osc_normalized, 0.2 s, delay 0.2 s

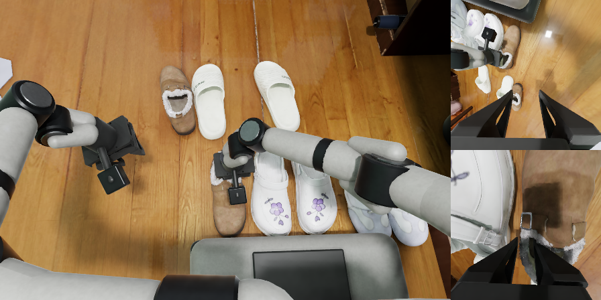R 386 109 66, 1 -15 -99, -5 99 -15, 28. L 357 348 294, 0 -33 -94, -32 89 -31, 48. Camera 75 167 977, 39 -3 -92, -5 -100 1

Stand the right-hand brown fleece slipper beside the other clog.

[-0.006, 0.038, 0.165, 0.041, -0.013, -0.055, 0.34, 0.000, 0.000, 0.000, 0.000, 0.000, 0.000, -0.07]
